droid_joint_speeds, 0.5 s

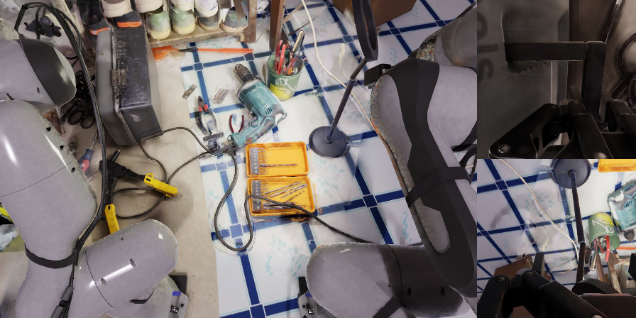R joints -3 -63 -8 -160 -3 127 -9, 352 -291 416, 51 0 -86, -1 100 0, 89. L joints 30 42 4 -89 -33 115 38, 598 497 76, 10 -49 -87, -19 85 -50, 23. Camera -99 2 919, 49 1 -87, 1 -100 -1

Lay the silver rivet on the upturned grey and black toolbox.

[0.00, 0.00, 0.00, 0.00, 0.00, 0.00, 0.00, 0.00, 0.01, 0.00, -0.01, 0.00, 0.00, 0.00, 0.00, 0.62]
